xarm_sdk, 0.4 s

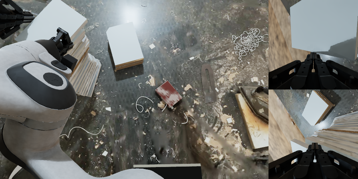R 677 231 317, 61 -15 -78, -64 50 -59, 1. L 763 356 322, 49 -48 -72, -57 45 -69, 1. Camera 433 36 831, 22 0 -97, 1 -100 0
right.set_servo_cartesian([676.7, 230.7, 316.9, -143.0, 11.9, -119.2])
right.set_gripper_position(12)
left.set_servo_cartesian([762.9, 356.1, 322.1, -136.5, -3.2, -131.1])
left.set_gripper_position(15)

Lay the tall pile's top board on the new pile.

right.set_servo_cartesian([679.0, 237.3, 323.1, -142.7, 13.1, -118.4])
right.set_gripper_position(0)
left.set_servo_cartesian([757.8, 346.7, 325.0, -136.7, -4.2, -132.2])
left.set_gripper_position(0)
